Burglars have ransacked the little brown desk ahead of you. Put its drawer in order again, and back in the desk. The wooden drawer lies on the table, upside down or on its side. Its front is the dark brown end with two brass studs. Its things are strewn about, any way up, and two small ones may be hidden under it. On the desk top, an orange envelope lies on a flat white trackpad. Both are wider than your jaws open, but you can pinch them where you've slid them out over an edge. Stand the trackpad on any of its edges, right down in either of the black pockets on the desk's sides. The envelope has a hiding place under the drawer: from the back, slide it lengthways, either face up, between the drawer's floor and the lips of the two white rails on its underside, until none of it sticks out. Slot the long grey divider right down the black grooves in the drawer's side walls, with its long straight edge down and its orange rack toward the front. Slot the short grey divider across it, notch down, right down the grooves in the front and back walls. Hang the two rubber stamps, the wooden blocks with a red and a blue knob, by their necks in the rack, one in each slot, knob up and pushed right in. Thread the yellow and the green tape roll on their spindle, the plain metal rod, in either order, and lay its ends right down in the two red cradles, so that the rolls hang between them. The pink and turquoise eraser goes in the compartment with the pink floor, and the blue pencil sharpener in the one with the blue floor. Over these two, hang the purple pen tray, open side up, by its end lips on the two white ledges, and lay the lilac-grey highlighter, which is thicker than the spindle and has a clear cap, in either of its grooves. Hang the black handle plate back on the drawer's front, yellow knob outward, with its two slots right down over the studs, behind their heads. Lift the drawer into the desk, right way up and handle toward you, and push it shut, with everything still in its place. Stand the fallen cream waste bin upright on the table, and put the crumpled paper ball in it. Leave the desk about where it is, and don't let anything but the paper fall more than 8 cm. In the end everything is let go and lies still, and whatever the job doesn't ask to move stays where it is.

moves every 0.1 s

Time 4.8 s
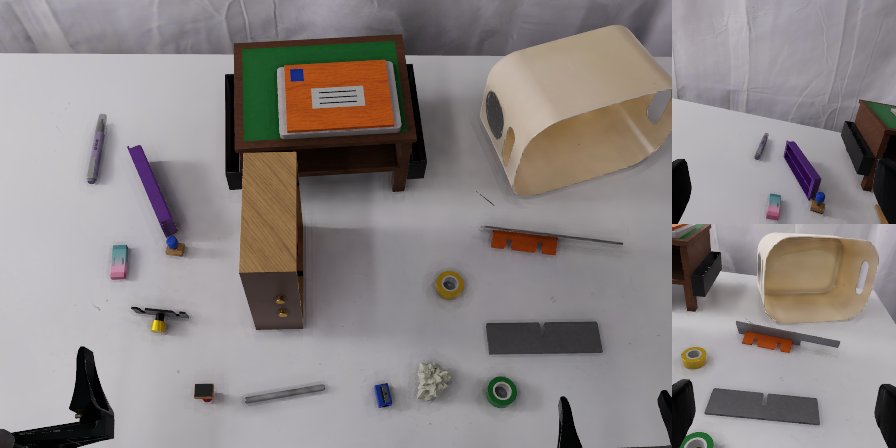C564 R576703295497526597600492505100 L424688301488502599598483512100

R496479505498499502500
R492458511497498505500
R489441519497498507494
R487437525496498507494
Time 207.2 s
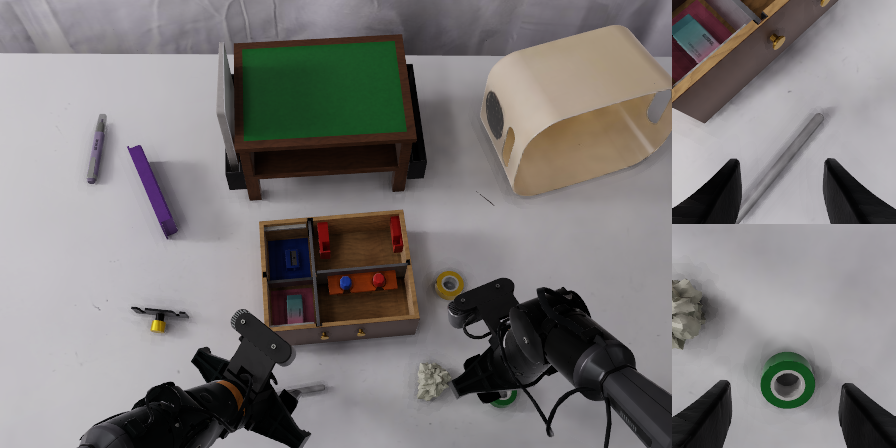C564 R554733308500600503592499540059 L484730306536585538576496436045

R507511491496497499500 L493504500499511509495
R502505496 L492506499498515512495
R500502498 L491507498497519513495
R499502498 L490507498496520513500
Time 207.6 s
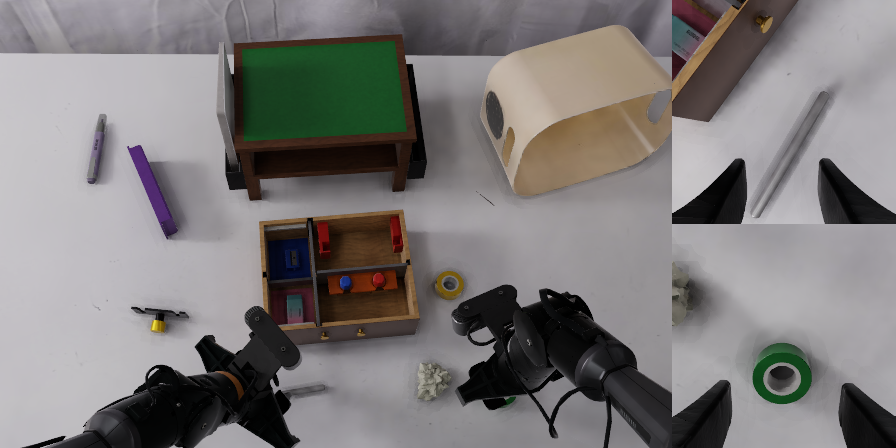C564 R556735307500600501591499541059 L482732306532589532566503425039

R499501498 L490507497496521512500
R499501498 L491507497495521511500
R500501498 L491507497494521509495
R500501498 L492506497493520507495
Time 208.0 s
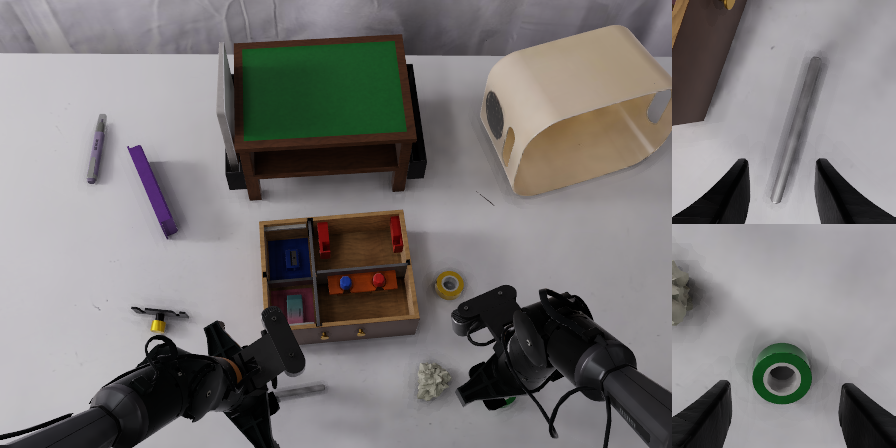C564 R556735307500600501591499542059 L479734306527594520542507409034

L494505497494515505500
L494504496494515503500
L494505497493516503500
L495504497494514502500
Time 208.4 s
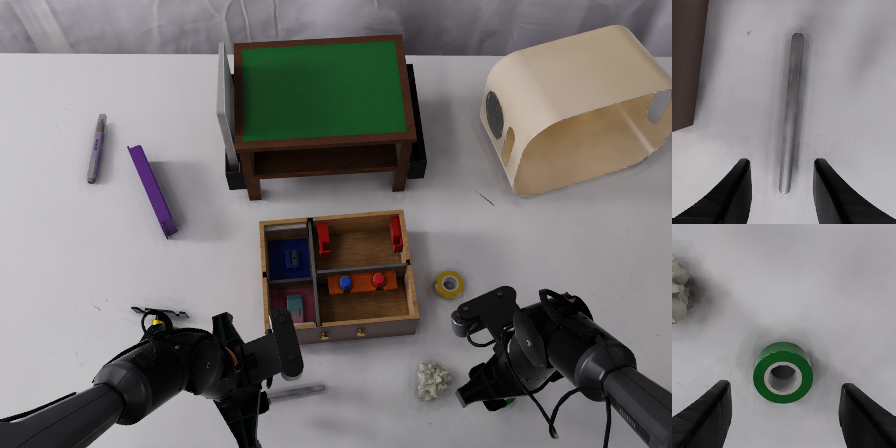C564 R556735307500600501591499542059 L477735306525596511526504404033

L497502497495508501500
L499501497497503500500
L500500497
L500499498
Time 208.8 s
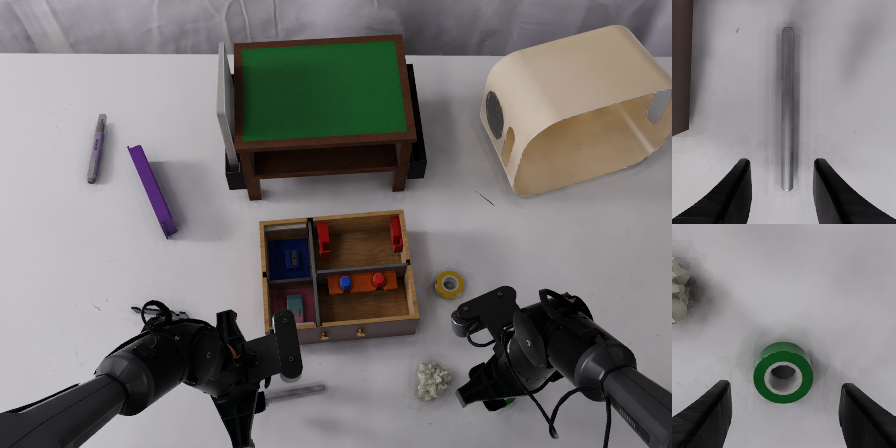C564 R556735307500600501591500542059 L476736306525597507518502402033

L500499498
hold
hold
hold
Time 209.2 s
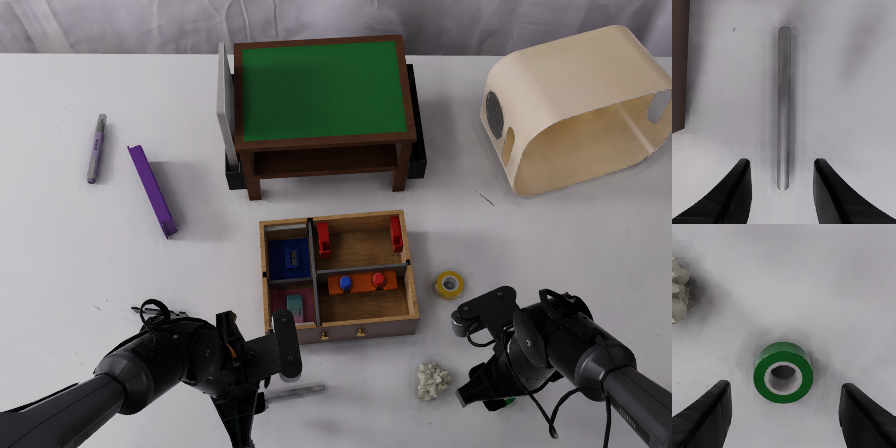C564 R556735307500600501591500542059 L476736305525597506519501402033

hold
hold
R499507500 L502507500
R499513499500499500500 L504512500
R498515500 L505515501
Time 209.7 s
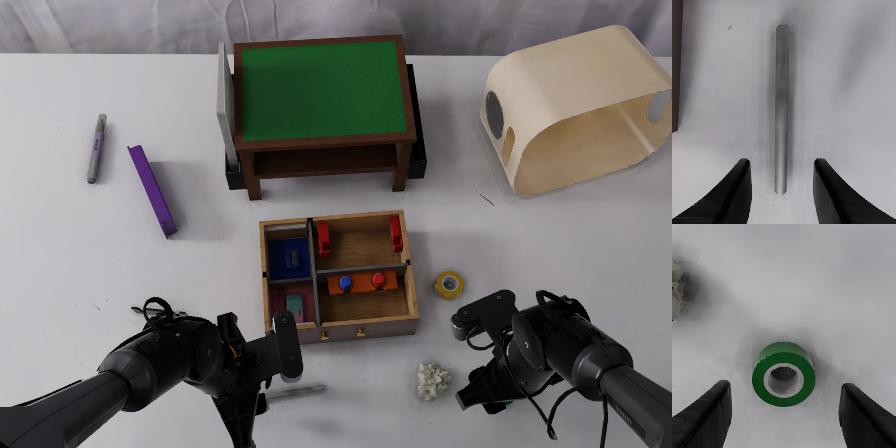C564 R556738306501600499591500542059 L477738305525597504519499402033

R498510502 L503511501
R498508503 L503510500
R498508502501499501500 L502510499
R498509502 L502512498
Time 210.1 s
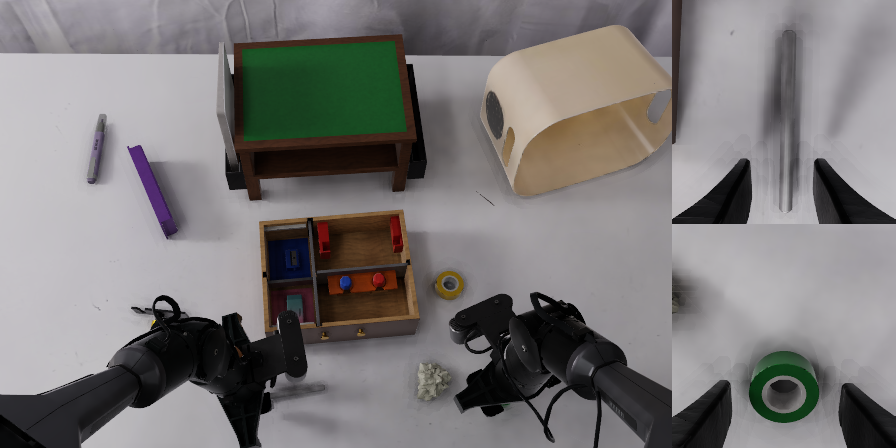C564 R556741306500600499591500542059 L478741306525597505520500402033

R498509502 L502512498
R498509502 L502512497
R499508502 L501510498
R499505502 L500508497
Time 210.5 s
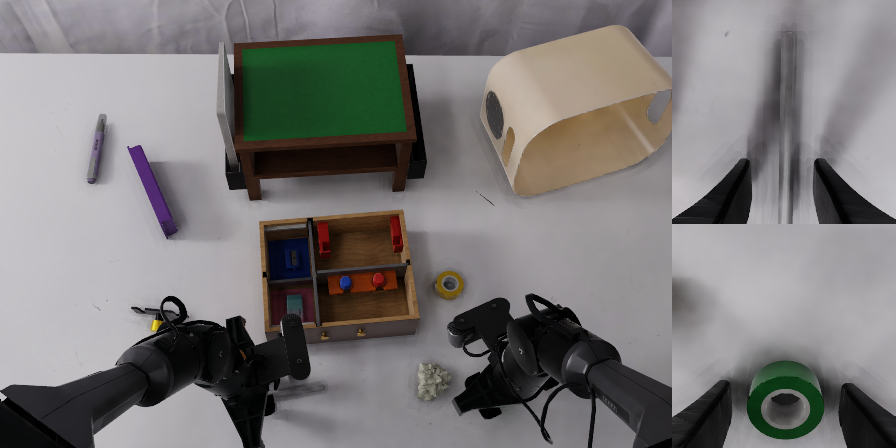C564 R556744306500600499590500543059 L479743306525597505520500402033

R499502502 L500505498
R498500502 L499504497
R498500501 L499503497
L499503497
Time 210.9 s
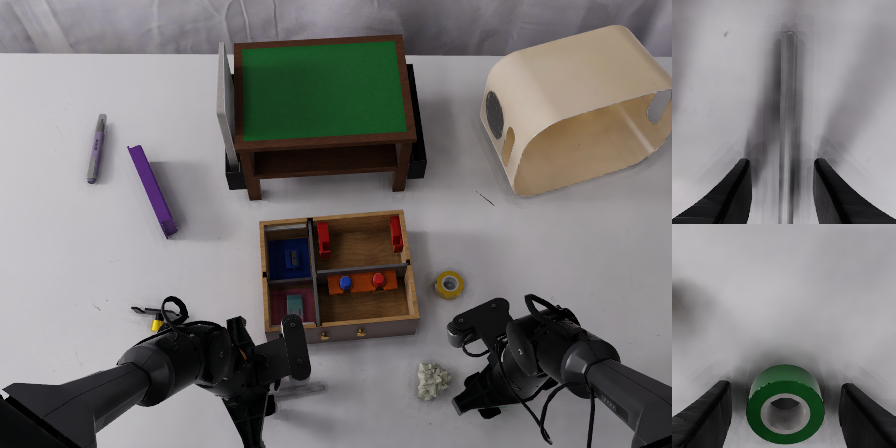C564 R556744306500600500590500543059 L479744306525597505520500402033

L499503497
L499502498
hold
R500500500500500500460 L500501499500501500467
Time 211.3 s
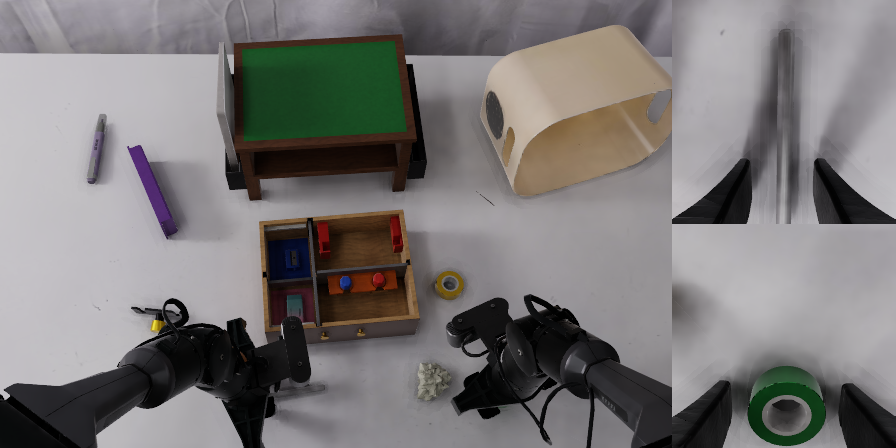C564 R555744306500600500590500543052 L479744306525597505519500402026

R500500500500500500460 L499501499500500500467
R500500500500500500460 L499501498499500500482
R500500500500500500464 L499501498499500500493
R500500500500500500464 L499501498499500500493
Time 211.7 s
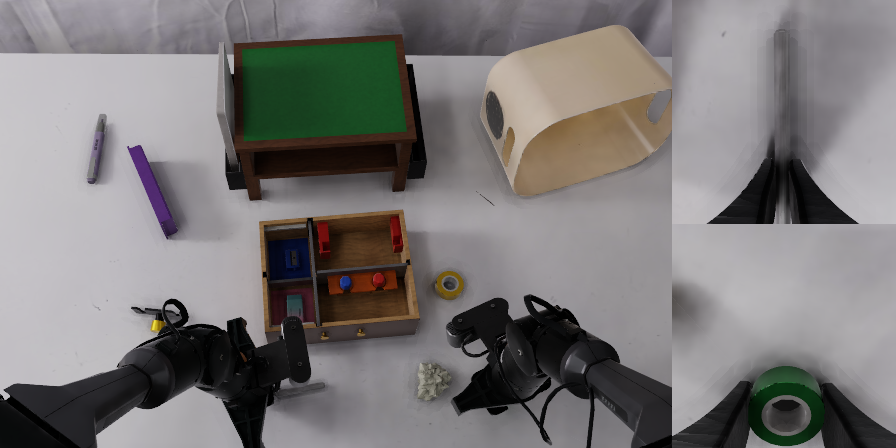C564 R555744306500600500590500543037 L479744306526597506519501402008

R500500500500500500464 L499501498499500500493
L499501498
L499501498
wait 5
R501491501 L499492499
R501482501 L499483499
